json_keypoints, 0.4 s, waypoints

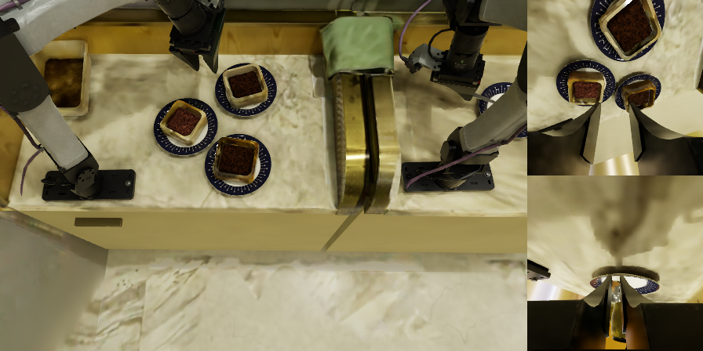R 194 -469 44, -15 -18 -97, 92 -38 -7, 10. L 200 124 173, 12 -25 -96, -33 -92 20, 38. Camera -287 16 830, 35 -1 -94, -2 -100 0
{"right": {"points": [212.7, -448.1, 160.9, 180.5, -463.6, 45.4, 208.4, -475.3, 43.2]}, "left": {"points": [185.2, 153.4, 288.2, 190.0, 97.0, 178.5, 209.0, 150.5, 167.1]}}

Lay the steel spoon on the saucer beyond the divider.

{"right": {"points": [217.9, -447.5, 147.8, 195.7, -469.9, 31.6, 214.1, -477.9, 31.3]}, "left": {"points": [185.2, 153.4, 288.2, 190.0, 96.8, 178.5, 209.0, 150.7, 167.1]}}
